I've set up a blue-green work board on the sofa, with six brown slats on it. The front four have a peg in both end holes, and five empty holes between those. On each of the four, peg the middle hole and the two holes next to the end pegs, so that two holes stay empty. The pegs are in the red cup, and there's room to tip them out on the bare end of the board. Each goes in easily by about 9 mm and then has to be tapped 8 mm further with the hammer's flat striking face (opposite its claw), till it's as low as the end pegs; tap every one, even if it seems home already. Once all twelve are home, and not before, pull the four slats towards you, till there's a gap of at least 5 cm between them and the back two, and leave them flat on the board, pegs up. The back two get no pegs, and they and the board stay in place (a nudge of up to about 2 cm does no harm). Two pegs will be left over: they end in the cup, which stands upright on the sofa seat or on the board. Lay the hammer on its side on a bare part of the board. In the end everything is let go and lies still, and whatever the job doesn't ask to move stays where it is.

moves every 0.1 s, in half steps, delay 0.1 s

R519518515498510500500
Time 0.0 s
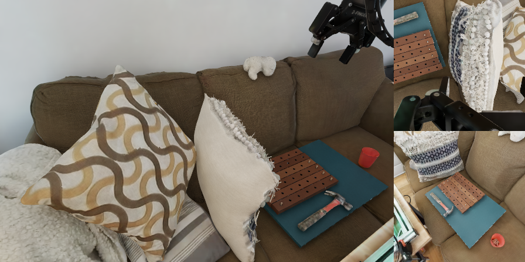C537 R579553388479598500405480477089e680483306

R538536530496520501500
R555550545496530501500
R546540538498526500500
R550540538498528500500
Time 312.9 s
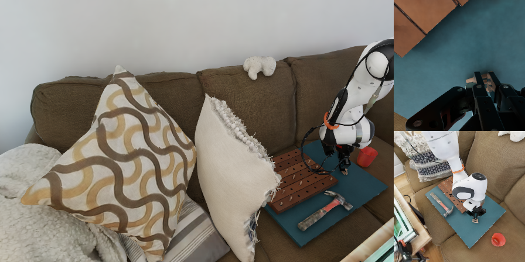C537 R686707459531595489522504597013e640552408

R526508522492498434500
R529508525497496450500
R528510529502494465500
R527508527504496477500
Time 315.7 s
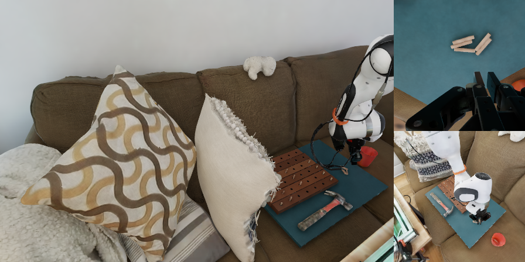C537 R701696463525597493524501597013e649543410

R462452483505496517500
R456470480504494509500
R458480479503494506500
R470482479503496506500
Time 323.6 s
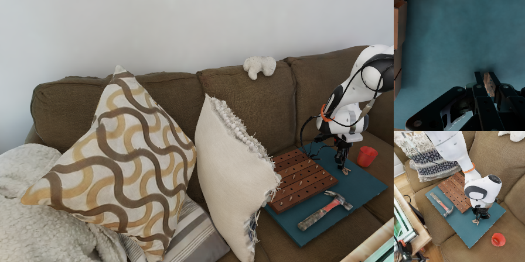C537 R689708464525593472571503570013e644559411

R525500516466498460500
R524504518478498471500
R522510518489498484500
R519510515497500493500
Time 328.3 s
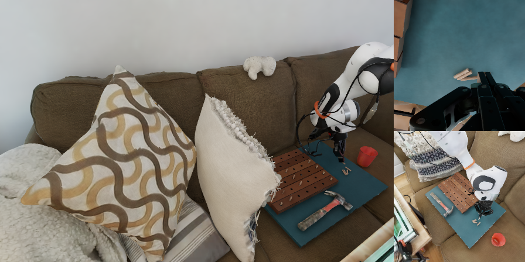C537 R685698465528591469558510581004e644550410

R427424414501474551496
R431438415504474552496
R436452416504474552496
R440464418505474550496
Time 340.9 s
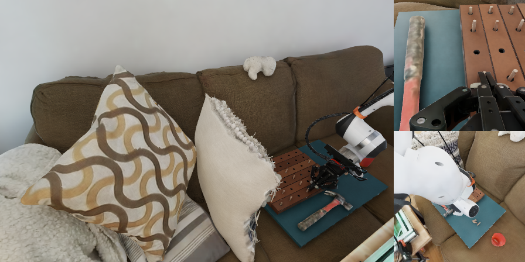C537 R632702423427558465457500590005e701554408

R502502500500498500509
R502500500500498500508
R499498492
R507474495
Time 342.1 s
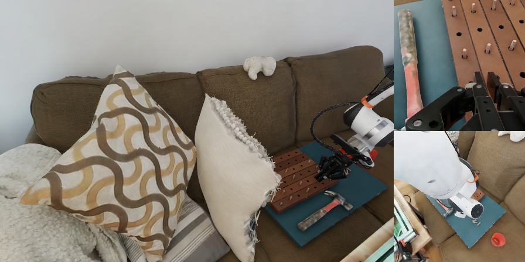C537 R645695434433570476475509596013e701541406

R569450512485544462500
R567460512485544462500
R565466512485544462500
R565472512485546462500
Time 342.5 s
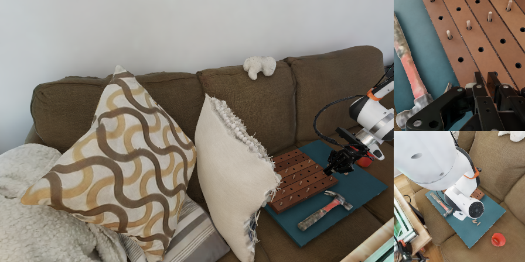C537 R657692440444582486501517598013e697532405

R565476512485546462500
R567478512485546462500
R567480512485546464500
R567480512485546464500
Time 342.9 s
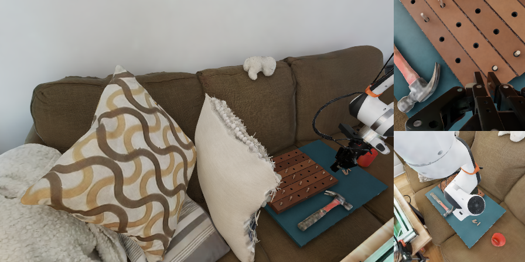C537 R666692445456589491521520596013e691529406

R566482514485546464500e427466501
R566482516487548464500
R565484522489548463500
R564486525489548465500
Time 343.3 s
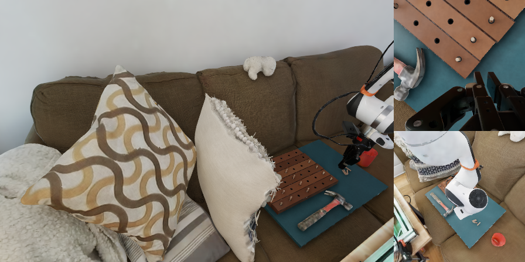C537 R677691450474596492546519587013e679527407

R565490522489548465500
R567492522489548465500
R569496522489548465500
R549502509490534478500
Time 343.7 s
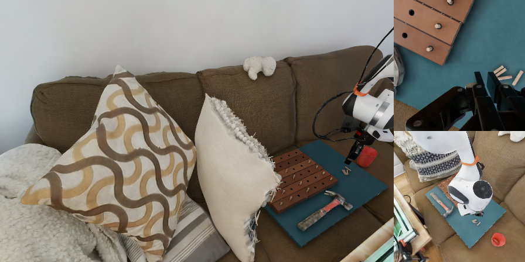C537 R686689456489599493564512576013e669527408

R545510504488532480500
R545514500488532482500
R549514499488532482500
R535514493490524488500
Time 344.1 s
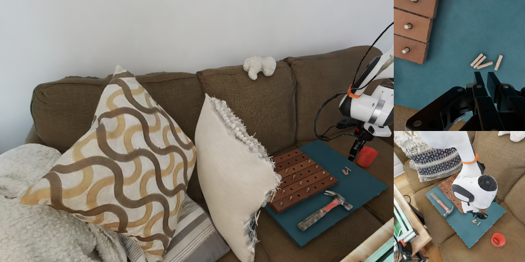C537 R692689459499600492574506567013e661530409

R531512492492522489500
R528512489492520491500
R528510489490520492500
R528510487490520492500
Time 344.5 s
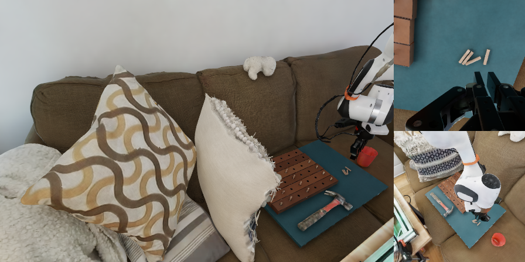C537 R695689461505599490579502561013e656533409

R526510487490518492500
R526512487490518492500
R524512485493518493500
R521512482493516495500
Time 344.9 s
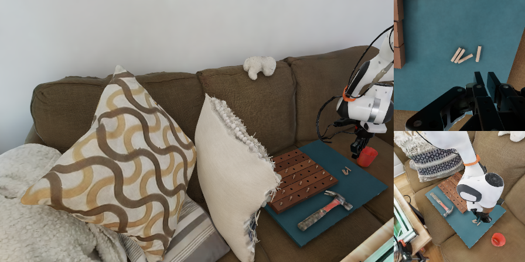C537 R698689463509599488582499557013e654535410

R516512479494512499500
R512510475492510501500
R512508475492510501500
R510508476494510501500
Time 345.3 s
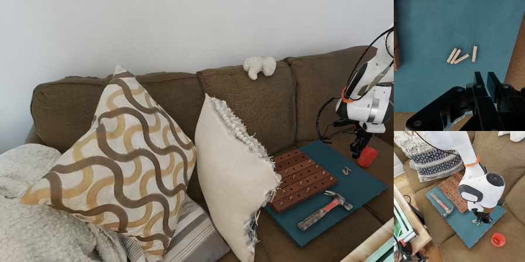C537 R699690463510599488583498555013e653536410

R510508476494508501500
R508506478494506501500
R505504483496504503500
R504502491
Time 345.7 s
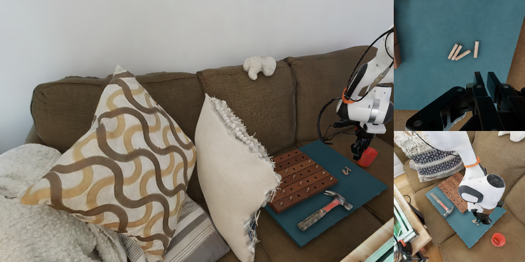C537 R699691461510598485585499553013e653537410

R501498496
hold
R494498499
R490498500
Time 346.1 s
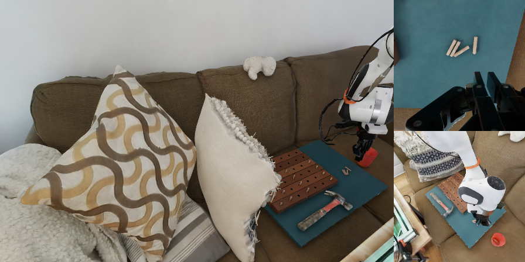C537 R701691460510598485585500552013e654537410

R492498499
R494496501
R498494502
R500494502
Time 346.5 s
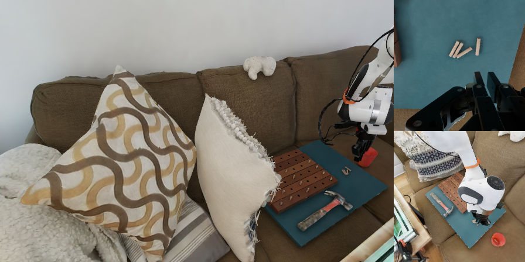C537 R700691460509598485585500552013e654537410

R500494502
R500496500
hold
hold
R499500496
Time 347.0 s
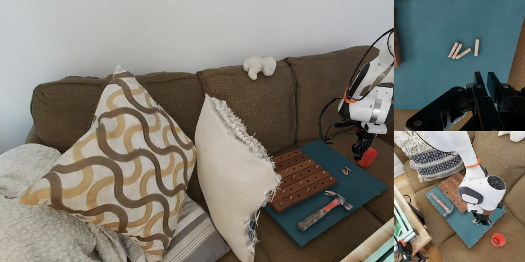C537 R700691461508598485585501552013e655536410

hold
hold
hold
hold
hold
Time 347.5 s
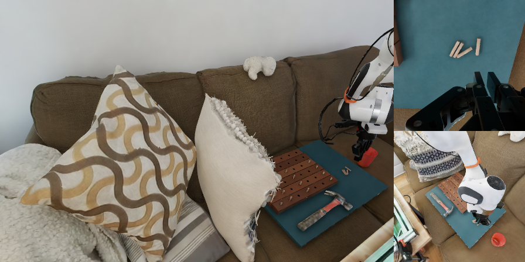C537 R700691460508598485585501553013e654537410

hold
R497518507486502490500
R496536511472502481500
R493554520460504473500
R498570531455504466500
R505566529468502469500
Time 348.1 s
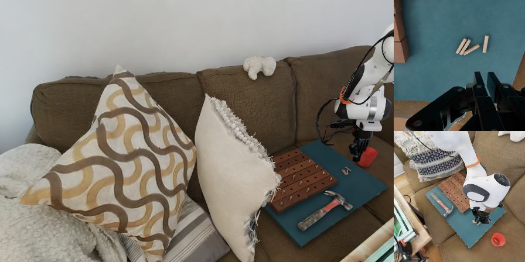C537 R697693460513594469586505551013e652543411

R512570530470500469500
R513566526470500469500
R513560526468500471500
R509548527477500476500
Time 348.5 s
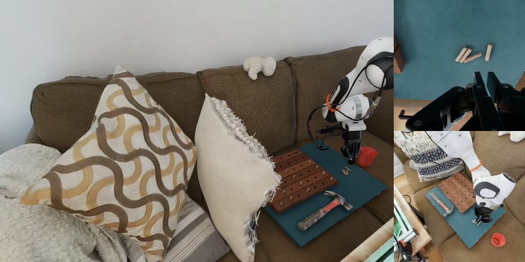C537 R697700462523586454586504550013e649558412

R508546523487500482500
R507542517494500487500
R506534513496500491500
R506528509497500493500e520542500
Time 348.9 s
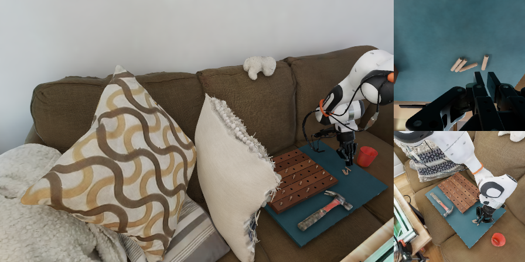C537 R697703463526584452586502551013e650566412

R503524507497500493500e520534500
R499522506497502494500
R495522505
R493522503
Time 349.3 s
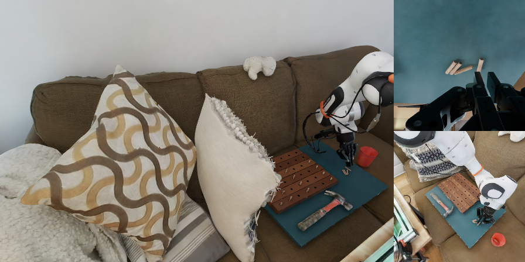C537 R699704464528583452586501551013e652567413

R492522501
R492522501
R493522503
R494516509
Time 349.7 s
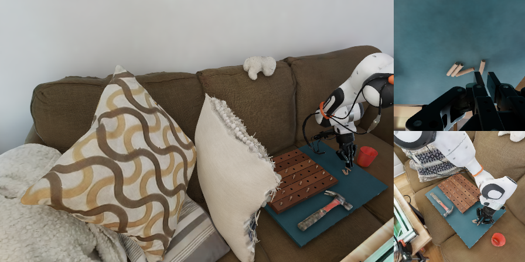C537 R698706463528582450587501550013e653569413

R496508511
R498502511e515502503
R499498508e515494503
R499498504
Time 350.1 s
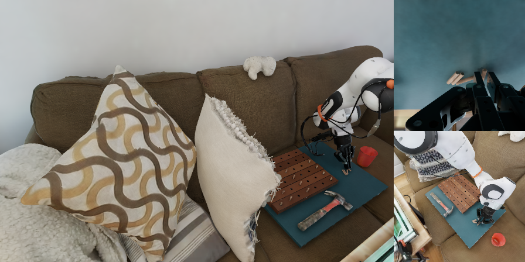C537 R698708464530582451586499551013e654572413

hold
R495496497
R495498495
R493500493
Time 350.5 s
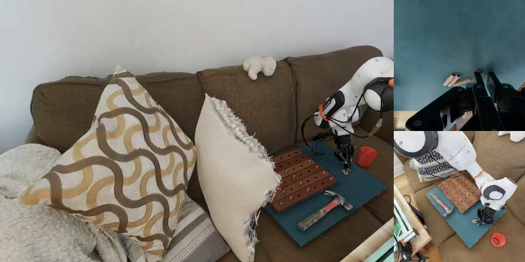C537 R698708465529582451586500550013e656572413

R495502493
R497502494
R499502496
R501504496
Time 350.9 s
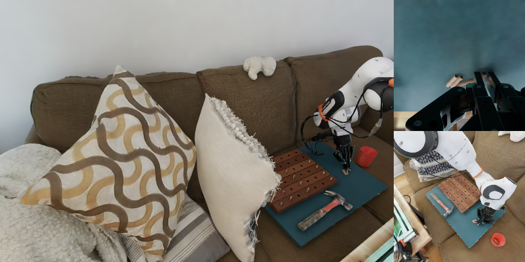C537 R697709465529582450587500550013e656572413

R501504496
R501504496
R501504496
R502502498
R504502497
R501502496
R502502498
R502502498
R502502498
R502502498
R502502498
R502502498
R502502498
R502502498500500500487
R500502500500500500487
R498502500500500500490
R496502503
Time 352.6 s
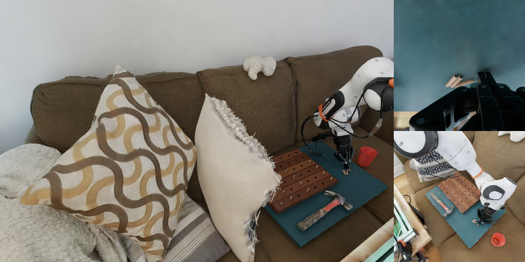C537 R698709464529582450586500550005e656572413

R496502503
R496502503
R496502503
R496502503
R496502503
R496502503
R496502503
R496502503
R496502503
R496502503
hold
R496502503
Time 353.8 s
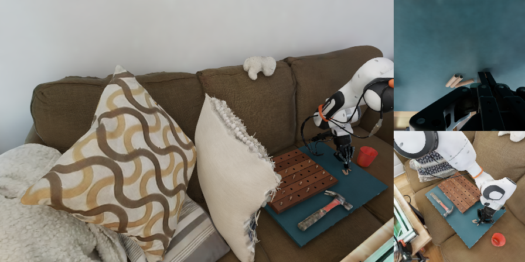C537 R698709464529582450586500550005e655572413

R496502503
R496480503
R494456501501498504496
R480440502505490513496
R467424500506482523496
R456414494511476535496
R448408483512472543496
